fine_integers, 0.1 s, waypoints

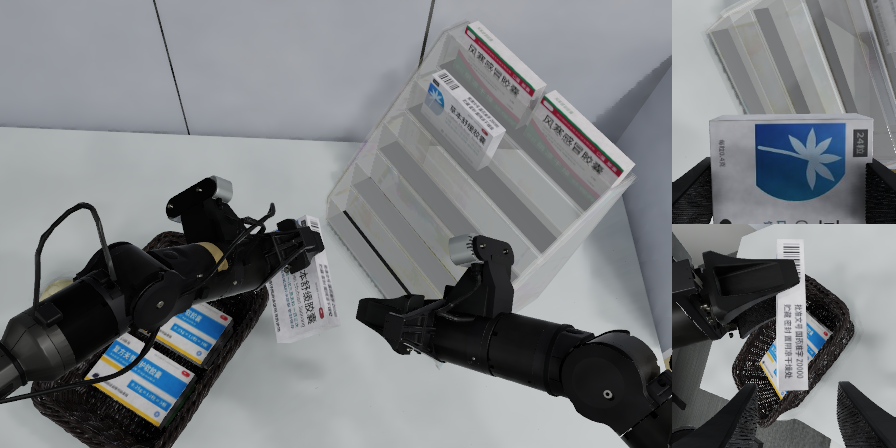R 216 -77 319, 43 72 -54, 26 -67 -69, 43. L 305 23 269, 50 -55 -67, 4 -75 66, 72. Camera -20 -7 897, 50 -3 -86, 1 -100 4
21580,-7682,31885,-22152,-671,-6530,4310,30536,2331,26902,23654,2890,6175,7162

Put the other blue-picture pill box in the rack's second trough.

21816,-6794,31216,-22216,-674,-6409,4400,30408,1280,28153,23118,2269,6362,7041
